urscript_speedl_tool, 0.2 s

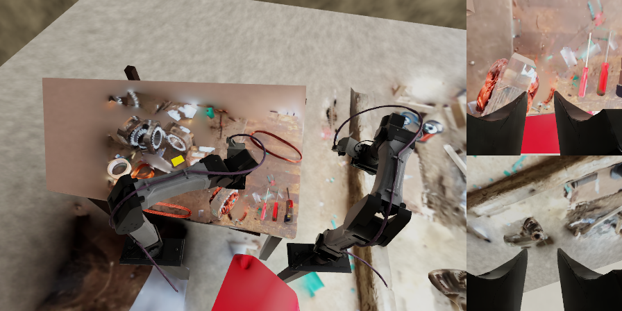R 502 759 428, 11 97 22, 41 -25 88, 35. L 23 818 399, 21 83 52, 98 -14 -16, 30. Camera 982, 1 85 53, 100 -1 0

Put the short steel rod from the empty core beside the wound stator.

speedl(in_tool([0.000, 0.000, 0.000, 0.00, 0.00, 0.00]), a=5) # right
rq_move(156) # right
speedl(in_tool([0.019, -0.126, 0.011, 0.09, 0.16, 0.04]), a=5) # left
rq_move(168) # left
